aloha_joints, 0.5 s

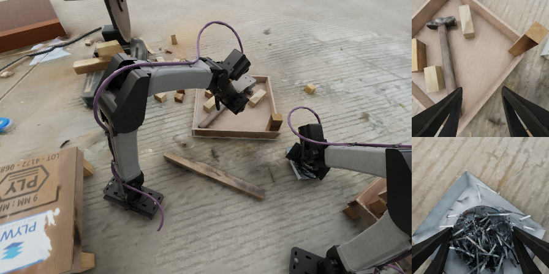R joints 23 102 47 -12 22 40, 347 -230 30, 47 -21 -86, -37 -93 3, 85. L joints -29 105 82 -35 0 0, 408 84 164, 47 -26 -85, -49 -87 0, 55. Camera -118 7 701, 53 20 -82, 36 -93 1
[-0.502, 1.828, 1.437, -0.613, 0.002, 0.001, 0.62, 0.406, 1.783, 0.812, -0.213, 0.384, 0.697, 0.95]

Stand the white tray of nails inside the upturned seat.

[-0.502, 1.828, 1.437, -0.613, 0.002, 0.001, 0.62, 0.402, 1.748, 0.839, -0.227, 0.401, 0.697, 0.49]
